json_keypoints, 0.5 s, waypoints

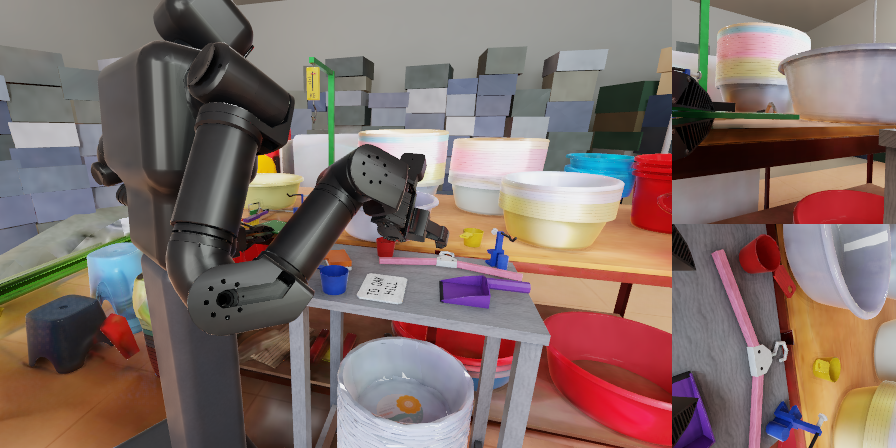R 370 -327 109, 78 25 -57, 30 -96 -1, 94. L 341 232 15, 99 -16 -1, -1 0 -100, 5. Camera -275 -706 360, 68 68 -28, 71 -71 0
{"right": {"points": [276.6, -355.9, 178.1, 353.5, -271.9, 109.6, 387.3, -381.2, 108.9]}, "left": {"points": [222.4, 251.0, 15.8, 340.8, 232.3, 2.5, 341.0, 232.4, 27.6]}}

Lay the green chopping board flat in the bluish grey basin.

{"left": {"points": [302.7, 210.8, 124.9, 422.9, 204.0, 124.3, 421.6, 209.2, 143.6]}}
